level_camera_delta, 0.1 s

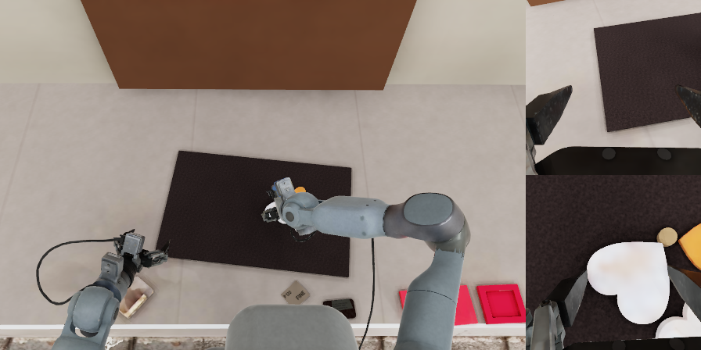R 49 1322 577, -17 90 40, 92 0 40, 81. L -300 1162 433, 21 58 79, 96 3 -28, 101. Camera 1353, 0 88 47, 100 0 0

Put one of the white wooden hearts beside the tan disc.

R501508500500500500485
